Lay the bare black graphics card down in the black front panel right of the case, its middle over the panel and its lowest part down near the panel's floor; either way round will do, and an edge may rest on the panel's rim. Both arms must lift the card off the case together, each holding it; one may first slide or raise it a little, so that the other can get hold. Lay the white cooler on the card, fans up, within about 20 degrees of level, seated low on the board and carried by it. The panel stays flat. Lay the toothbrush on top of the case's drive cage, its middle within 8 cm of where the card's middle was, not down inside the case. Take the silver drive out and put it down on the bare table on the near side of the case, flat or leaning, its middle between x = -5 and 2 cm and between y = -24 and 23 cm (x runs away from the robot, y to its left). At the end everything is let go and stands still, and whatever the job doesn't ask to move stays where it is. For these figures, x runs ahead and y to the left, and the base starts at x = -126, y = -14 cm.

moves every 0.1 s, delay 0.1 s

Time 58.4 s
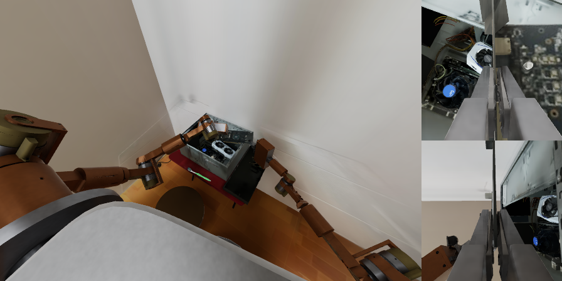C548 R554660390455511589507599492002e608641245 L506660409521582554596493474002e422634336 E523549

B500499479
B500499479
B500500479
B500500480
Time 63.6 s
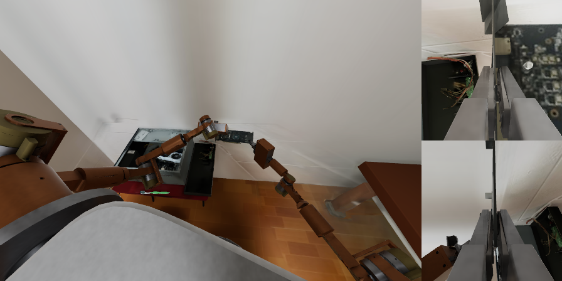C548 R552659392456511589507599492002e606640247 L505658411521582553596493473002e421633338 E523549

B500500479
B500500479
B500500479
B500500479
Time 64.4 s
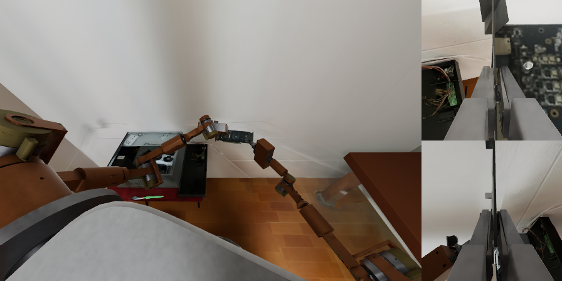C548 R552660391456511589507599492002e606642246 L505660411521582553596493474002e421634337 E523549

hold
hold
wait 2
R500500500500500500540
R500500501500500500540
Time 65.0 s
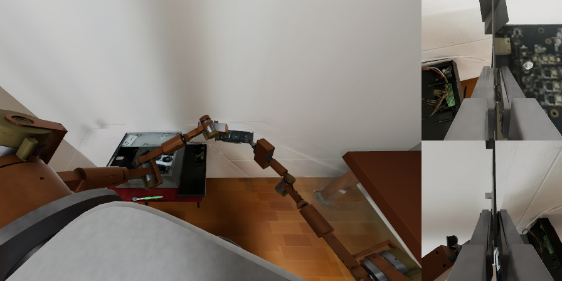C548 R551660391455511589509599493011e606642247 L504660411520582554596494473002e420634337 E523549

R500500501499500503524 L500500500499497499500
hold
hold
hold
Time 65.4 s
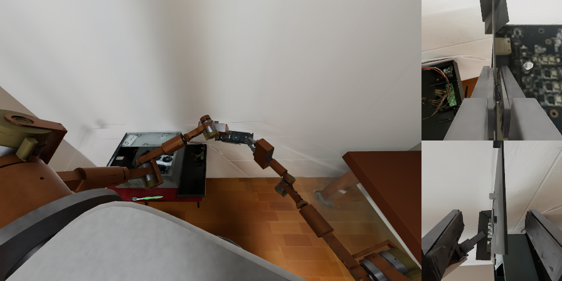C548 R551661391454510588509599493044e606642247 L504660411520582553596494473002e421634337 E523549

hold
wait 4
L496499501
L491499503
L488501502
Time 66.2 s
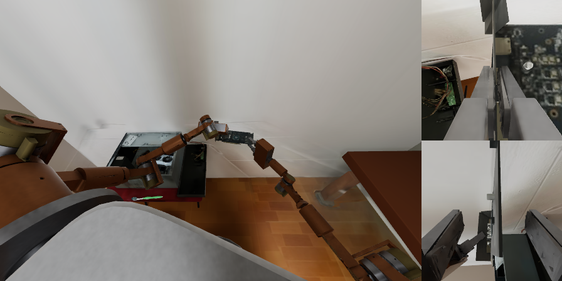C548 R551661391454510588508599493044e606642247 L503660411520582553596494473002e420634337 E523549

L486502501500498500500
L486502500
L488502500500498500500
L490504495500496500500
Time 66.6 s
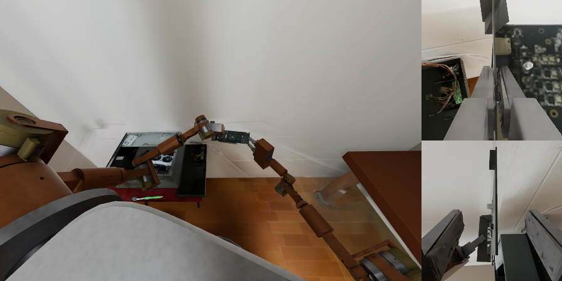C548 R551661391454510588508599493044e605642247 L497661411519582554597494476002e416636336 E523549

L492505491500494500500
L492506491500493501500
L492506490500493501500
L495503493500496500500
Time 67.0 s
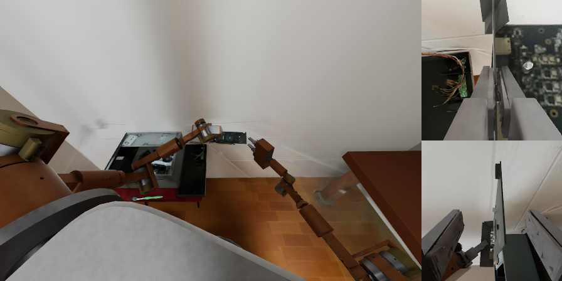C548 R551661391454510588508599493044e605642247 L493662408513582555599494485002e416637333 E523549

L496504493500496500500
L494506490500494500500
L494506489500493501500
L494506489500493501500
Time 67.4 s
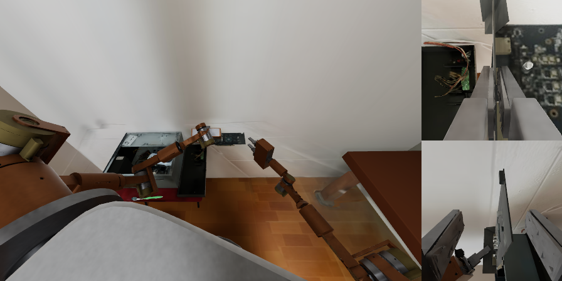C548 R551661391454510588508599493044e605642247 L490665404507582556600495495002e417639328 E523549

L495505490500494500500
L495506490499494500500
L494506489499493500500e500501497
L494506489500493500500e499501498
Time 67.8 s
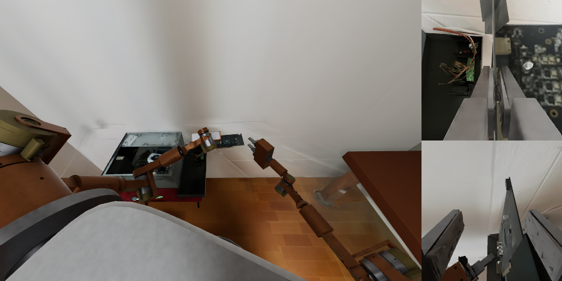C548 R551661391454510588508599493044e605642247 L489667400502583556600495504002e418640325 E523549

L494506489500493501500
L495505490500493501500
L496505490500494500500
L494505489500493500500e499500499
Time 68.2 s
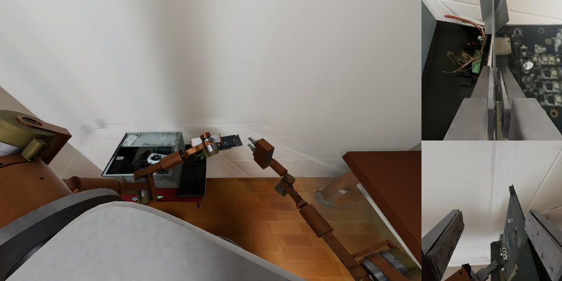C548 R551661391454510588508599493044e605642247 L486669395494582556599496516002e419641323 E523549

L493506488500493501500e498500501
L493506490500494501500
L495505491500494500500
L495505490499493500500
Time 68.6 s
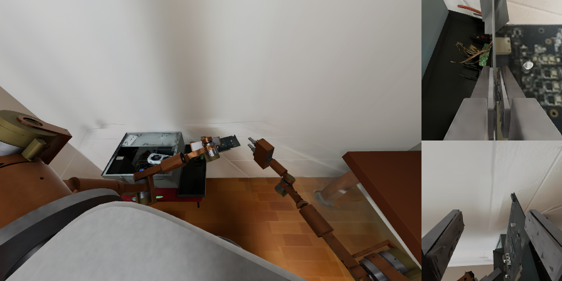C548 R551661391454510588508599493044e605642247 L483672390488582555596496526002e419642321 E523549

L494506489499493501500
L494506489500493501500e499500501
L494506488500493500500e497499503
L494506490500494501500
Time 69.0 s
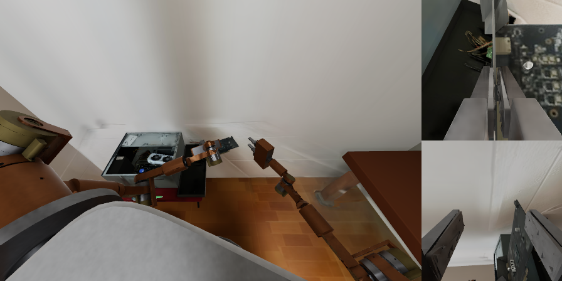C548 R551661391454510588508599493044e605642247 L481674385483583553593497536002e420642319 E523549

L494505491500494501500
L494505489500493500500
L494506489500493500500e500500500
L494506489499493501500e499499503
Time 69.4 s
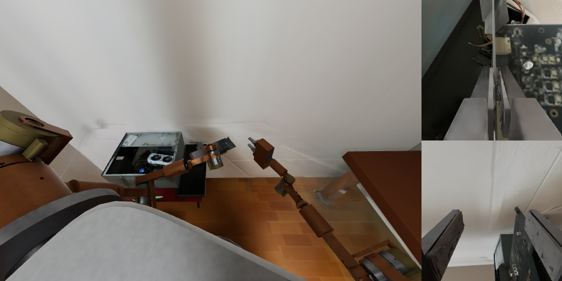C548 R551661391454510588508599493044e605642247 L478677380476583551589497546002e421643317 E523549

L494505491500494501500
L495505490500494500500
L495506489499493500500
L494506489500493500500e500499502
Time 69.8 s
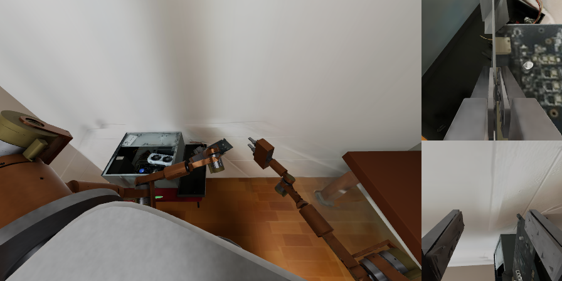C548 R551661391454510588508599493044e605642247 L476679377471583548584498554002e421643316 E523549

L494506488500493501500e498499504
L494505491500494501500
L494505491500494500500
L494506489499493500500
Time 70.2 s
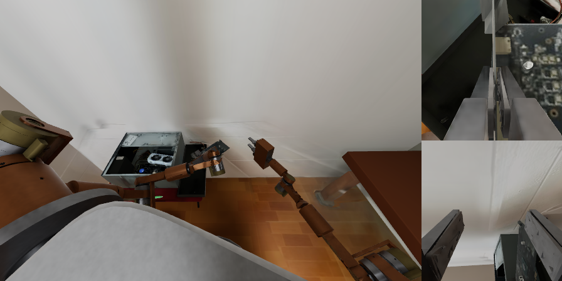C548 R551661391454510588508599493044e605642247 L473681372465582545577498564002e421643316 E523549

L494506488499492501500e501499501
L494505489500493501500e499499503
L494504491500494500500
L494505490500494500500
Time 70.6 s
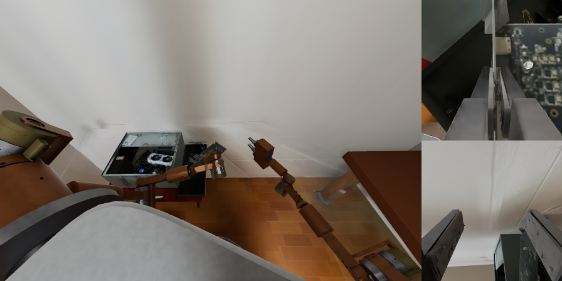C548 R551661391454510588508599493044e605642247 L471684367460582540570499571002e422643314 E523549

L494506489500493501500
L494506489500493501500e500499502
L494506489500493500500e498499504
L494505491500494500500
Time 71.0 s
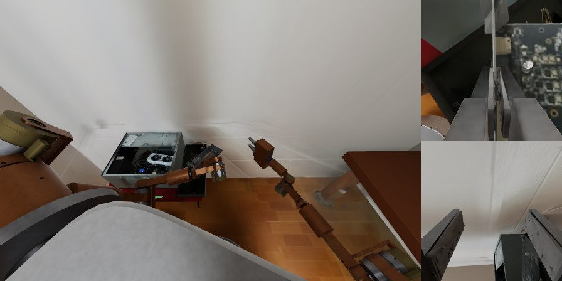C548 R551661391454510588508599493044e605642247 L468686362456582535561499579002e422644312 E523549

L494505490499494501500
L494506489499493501500
L494506488500492500500e499500501
L494506488500493500500e497499504
